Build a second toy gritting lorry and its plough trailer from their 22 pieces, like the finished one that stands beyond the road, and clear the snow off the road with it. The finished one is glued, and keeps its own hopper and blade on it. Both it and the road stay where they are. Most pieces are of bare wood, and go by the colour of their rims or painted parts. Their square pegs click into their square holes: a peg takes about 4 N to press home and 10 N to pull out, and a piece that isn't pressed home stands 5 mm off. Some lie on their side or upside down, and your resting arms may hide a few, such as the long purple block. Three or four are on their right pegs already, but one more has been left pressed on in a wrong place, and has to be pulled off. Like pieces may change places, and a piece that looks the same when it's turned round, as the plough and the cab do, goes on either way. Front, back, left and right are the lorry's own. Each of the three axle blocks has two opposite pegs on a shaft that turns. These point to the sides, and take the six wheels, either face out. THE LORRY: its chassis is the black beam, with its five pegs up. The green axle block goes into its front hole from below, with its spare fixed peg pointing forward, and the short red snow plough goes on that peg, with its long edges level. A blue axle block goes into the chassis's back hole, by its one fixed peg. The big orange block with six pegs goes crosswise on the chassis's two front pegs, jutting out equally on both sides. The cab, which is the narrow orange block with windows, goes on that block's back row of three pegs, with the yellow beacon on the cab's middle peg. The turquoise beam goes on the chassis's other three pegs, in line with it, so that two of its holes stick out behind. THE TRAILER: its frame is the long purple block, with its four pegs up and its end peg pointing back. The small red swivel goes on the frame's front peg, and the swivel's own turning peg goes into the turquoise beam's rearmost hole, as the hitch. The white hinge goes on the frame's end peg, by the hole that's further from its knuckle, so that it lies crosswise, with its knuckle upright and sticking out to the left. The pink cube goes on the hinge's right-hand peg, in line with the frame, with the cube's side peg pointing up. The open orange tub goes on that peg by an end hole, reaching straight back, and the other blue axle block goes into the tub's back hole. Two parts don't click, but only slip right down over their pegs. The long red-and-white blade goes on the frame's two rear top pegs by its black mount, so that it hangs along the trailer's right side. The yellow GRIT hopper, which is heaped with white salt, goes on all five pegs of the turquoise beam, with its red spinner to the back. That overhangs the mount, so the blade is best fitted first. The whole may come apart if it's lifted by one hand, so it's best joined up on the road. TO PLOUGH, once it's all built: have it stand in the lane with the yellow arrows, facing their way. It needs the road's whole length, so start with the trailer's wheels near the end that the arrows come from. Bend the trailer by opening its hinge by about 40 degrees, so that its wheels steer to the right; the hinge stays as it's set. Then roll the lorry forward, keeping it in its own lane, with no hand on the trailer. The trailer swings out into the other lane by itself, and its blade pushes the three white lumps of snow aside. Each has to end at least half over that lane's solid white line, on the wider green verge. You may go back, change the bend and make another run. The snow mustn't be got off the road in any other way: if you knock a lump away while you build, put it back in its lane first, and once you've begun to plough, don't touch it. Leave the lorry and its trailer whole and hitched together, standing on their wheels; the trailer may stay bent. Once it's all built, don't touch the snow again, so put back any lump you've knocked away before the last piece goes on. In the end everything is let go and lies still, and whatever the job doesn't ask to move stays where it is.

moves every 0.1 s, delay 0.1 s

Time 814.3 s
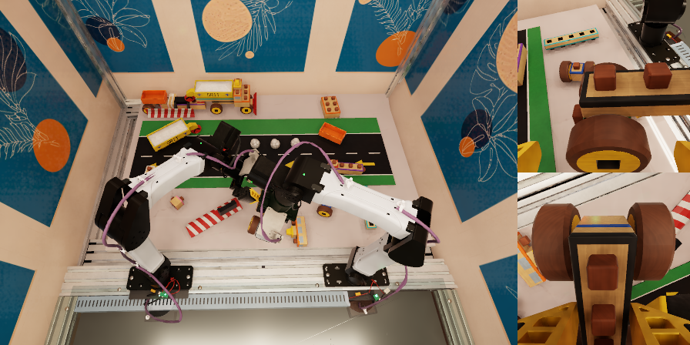C560 R507684325476597507408475529031 L507688348583550476470503405085

R497497501 L500498498
R497497501 L501498498
R497497501 L501498498
R497497501 L496496500
R497497501 L491493501
R497497501 L485490502
R497497501 L482485502
R498498500 L480480502
R498499500 L479476502500503497500
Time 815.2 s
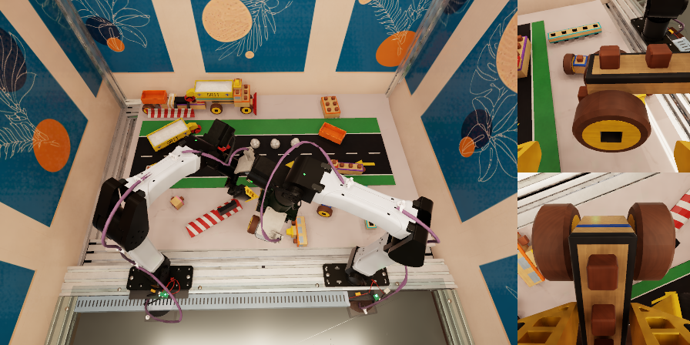C560 R507683325475597507408474529031 L502687351582552478473503404085

L481478504499502498500
R498499500 L483481504498502499500
L489491514497498504492
R498499500 L492503525495495508492
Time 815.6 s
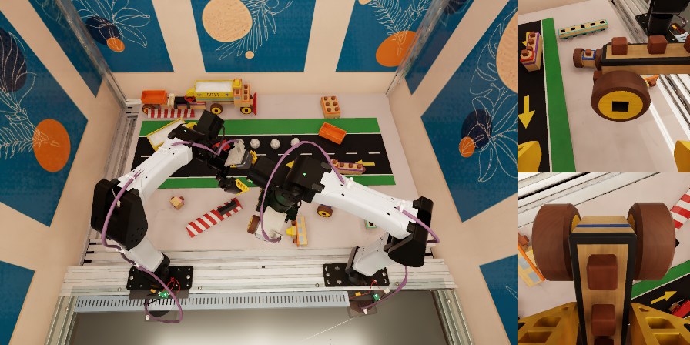C560 R507683325475597507408474529031 L496682355582553481475505403083

L495511523494495509495
R498499500 L493523529492492513500
R498499500 L490527533491490515500
L491523533492489514500
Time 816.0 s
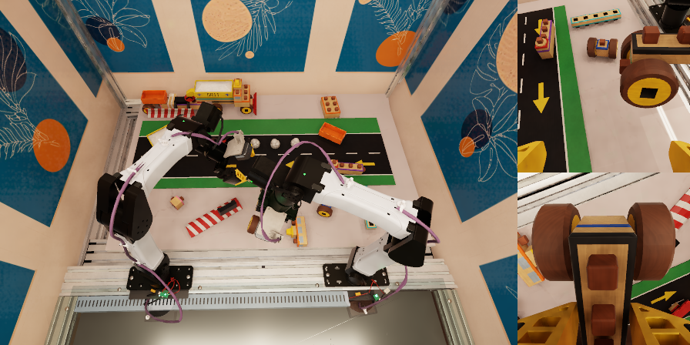C560 R507683325475597507408474529031 L495684363579560486481503402078

L488525536492488515500
L485527535491486517500
L486525533492487515500
L483528534491486516500
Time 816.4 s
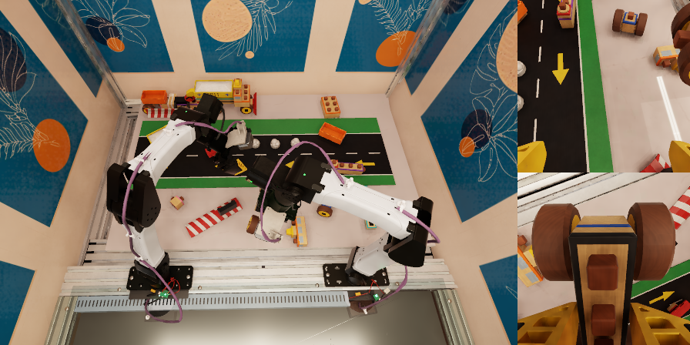C560 R507683325475596508408474528031 L492688375572570495493499400078

L481530534491486517500
L483529532492487515500
L479531531491486516500
L477532531491485516500
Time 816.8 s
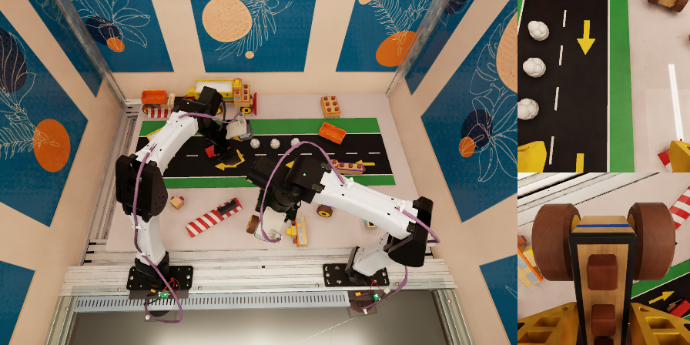C560 R507683325475596508408474528031 L487694385562578501506497400078

L479529530492486515500
L476532529492485515500
L473533529492485516500
L475532526493486515500
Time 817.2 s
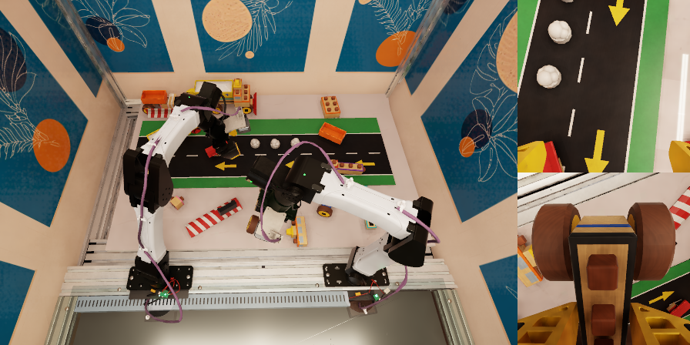C560 R507683325475596508408474528031 L481699395551585507520496402078

L472533527493485515500
L470535526492484516500
L472532523493486515500
L471534521493486514500
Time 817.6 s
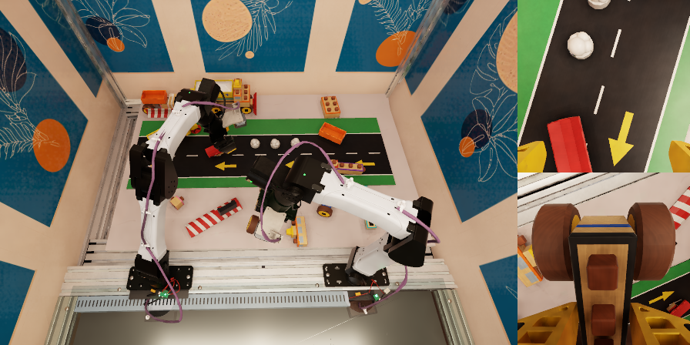C560 R507683325475596508408474528031 L474704405539591513534499406078

L472533516493487514500
L475531516494488512500
L481532512494490510500
L487532507494493508500
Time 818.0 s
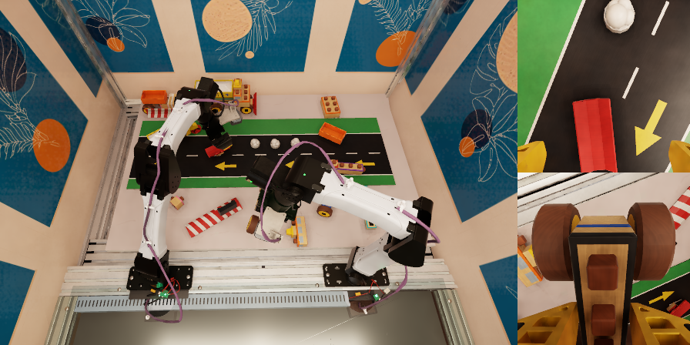C560 R507683325475596508408474528031 L468710410529595516544501410078

L491532505494495506500
L493529505495496505500
L496527504496497504500
L497527504496498503500
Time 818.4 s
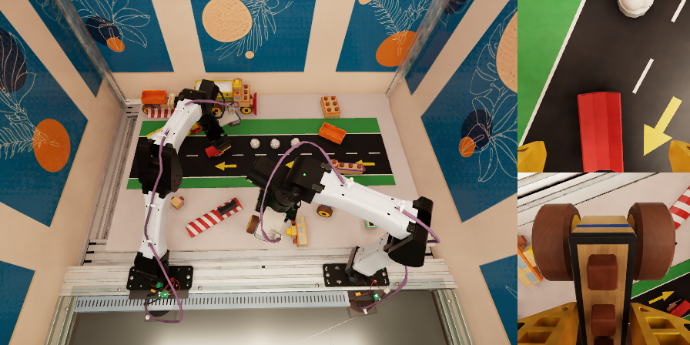C560 R507683325475596508408474528031 L467713411525596514547501412078

L499527504497498502500
L499528504497498502500
L499529503496499502500
L499528502496499503500
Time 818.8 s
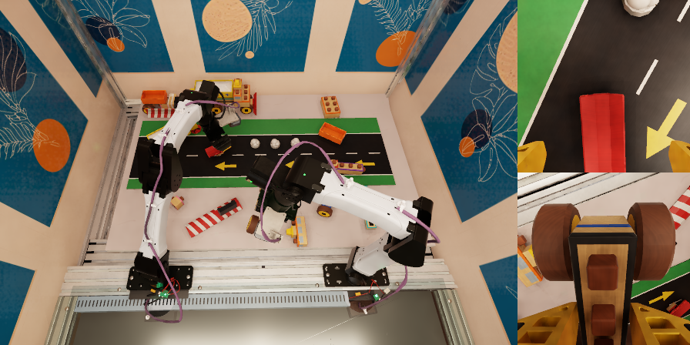C560 R507683325475596508408474528031 L467714411524596515548501412078

L499528502496499503500
L499527502496499502500
L499527501496499502500
L499527500495499502500
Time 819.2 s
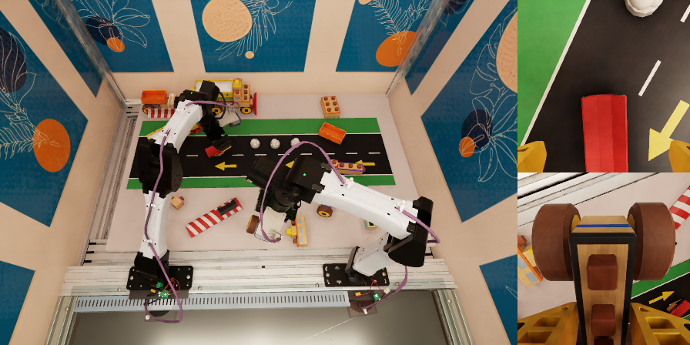C560 R507683325475596508408474528031 L467715412524596515548502412078

L499526500495499502500
L499525500495499502500
L499525500495499502500
L499525500495499502500
L500524500496499502500
L499524500496499502500
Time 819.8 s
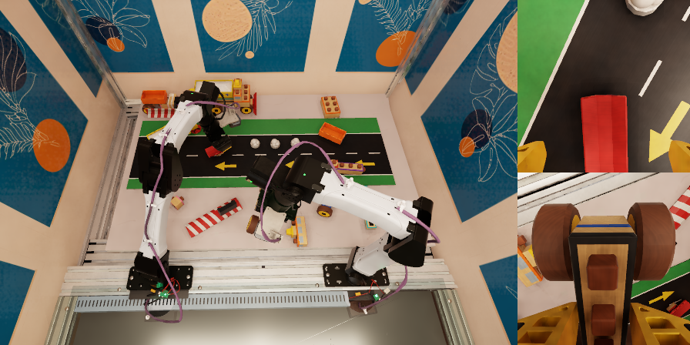C560 R507683325475596508408474528031 L467716412524596515548501412078

L499521500496500502500
L499517500497500502500
L500516501497500502500
L500515501498500502500
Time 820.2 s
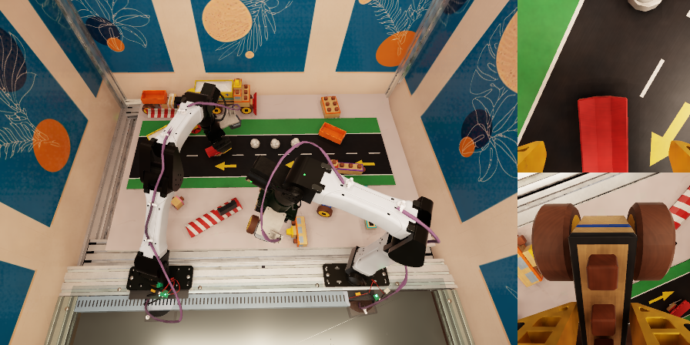C560 R507683325475596508408474528031 L467718411524596513548500412078

L500514501
L500512501
L500512501
L500512501
L500512501
L500512501
L500511501
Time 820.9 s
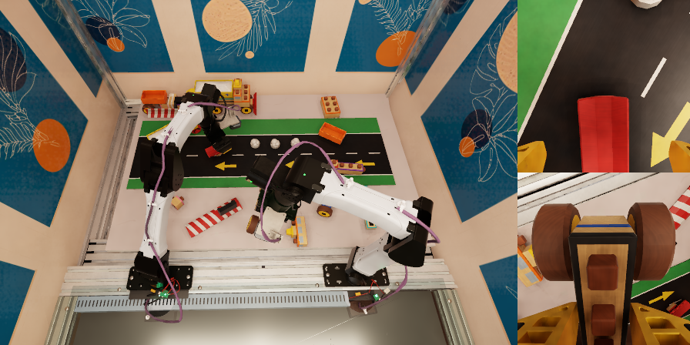C560 R507683325475596508408474528031 L466719412523597513548500412078

L500508500
L500504501
L501501501
hold
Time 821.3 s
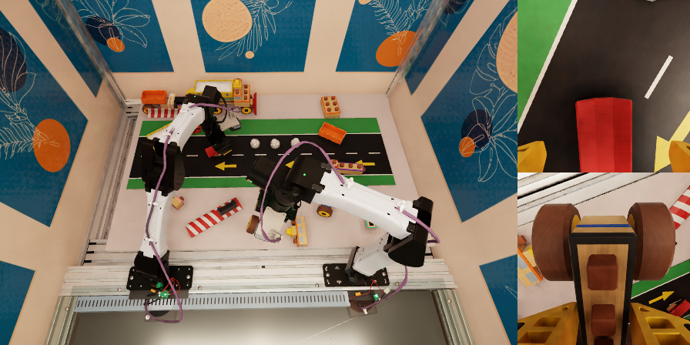C560 R507683325475596508408474528031 L466721412522597512548500413078

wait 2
L501505501500499500500
L502508503
L502509503
L502511501
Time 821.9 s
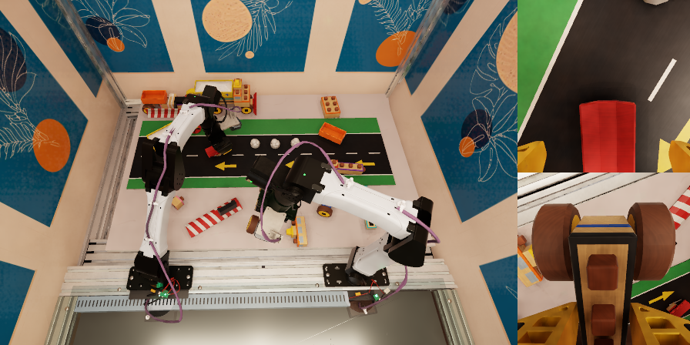C560 R507683325475596508408474528031 L466722413522597513549500413078

L502510501
L502508500
L503510500
L503512499
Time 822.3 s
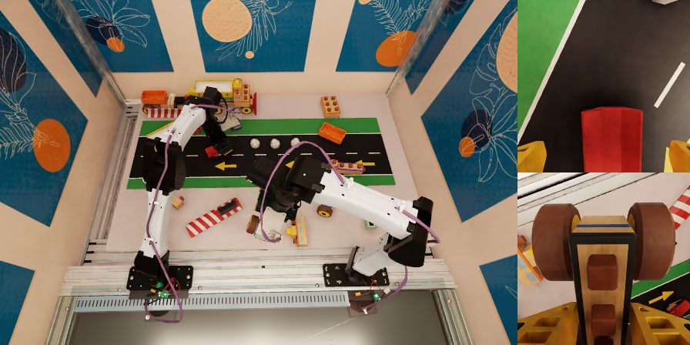C560 R507683325475596508408474528031 L466724414522597513549501413078

L503512498
L503511498
L503508497
L503506498
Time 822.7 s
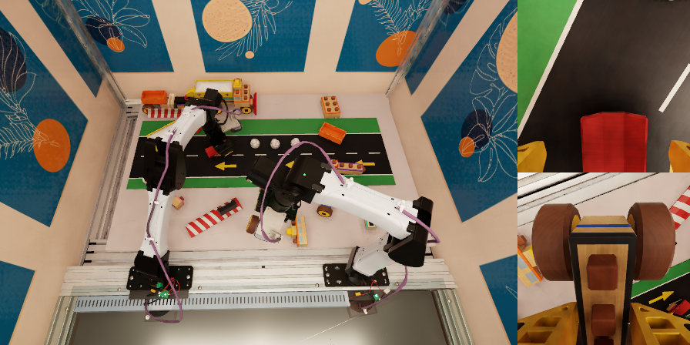C560 R507683325475596508408474528031 L467726414522597513550501413078

L503505497
L503504497
L503505496
L503504496
L503505496
L503504496
L503504496
L503504496
L503504496
L503504496
L503504497
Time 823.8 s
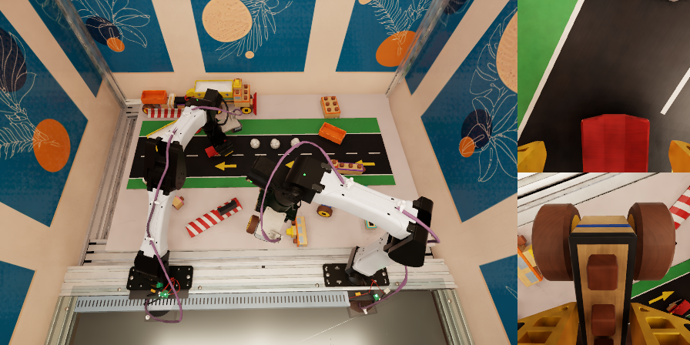C560 R507683325475596508408474528031 L467727414522597513550501413078

L502503498
L500502499
hold
L499501499499499501460
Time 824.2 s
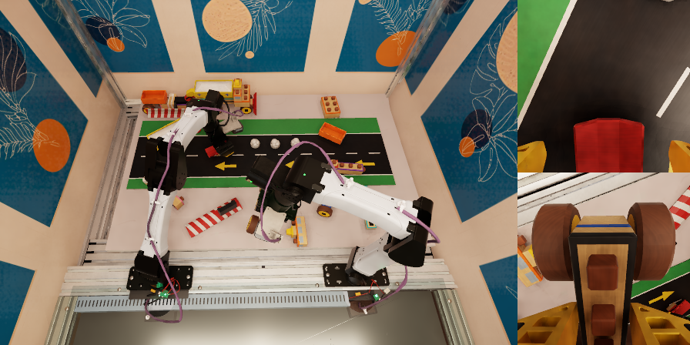C560 R507683325475596508408474528031 L468727413522597513549500413078

L499501499499499501460
L499500499499499501460
L500500499499500500460
L500500499500500500460
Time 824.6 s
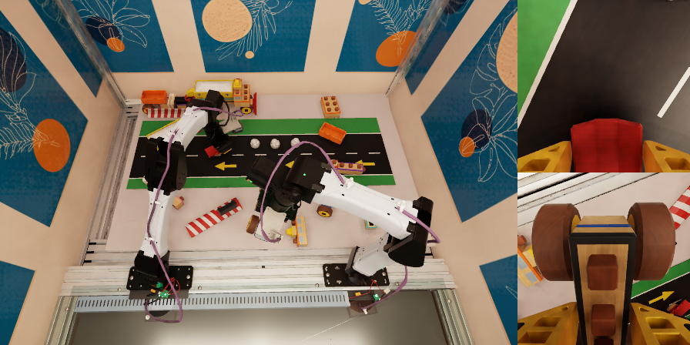C560 R507683325475596508408474528031 L467727413522597513550500413043

L500500499499500500460
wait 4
R504500506498507501490 L500491499
R507501512496515501490 L500482500
R510501516495521501490 L504471501501498498490
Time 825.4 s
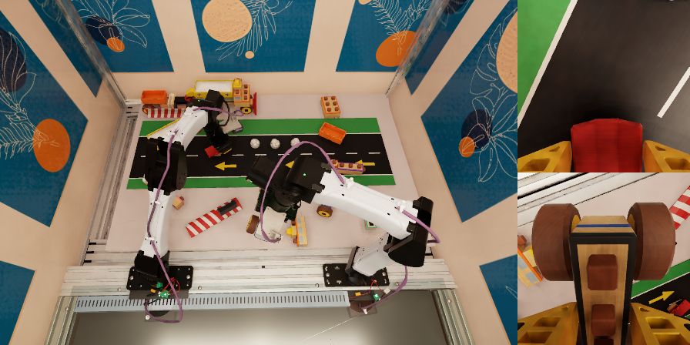C560 R507683325475596508409474531031 L467727414521597512550500413043

R512501518493525502490 L507462500502495496490
R513501517492526502490 L513462497502490491490
R514502516492527502490 L520461496503486487490
R514502514491527502490 L526456496505483482490
